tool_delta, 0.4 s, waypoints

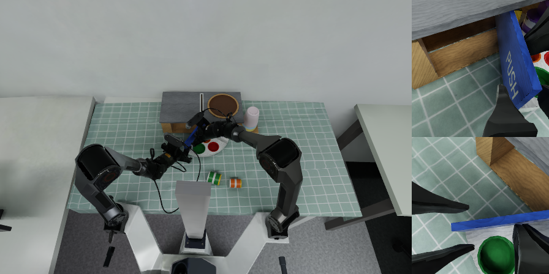R -26 831 515, -44 83 35, 63 1 77, 0. L -78 844 466, 44 54 72, 85 -1 -52, 40. Camera 914, 1 85 52, 100 -2 0

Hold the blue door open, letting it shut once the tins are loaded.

R500501499500501500500 L503500501500502500496
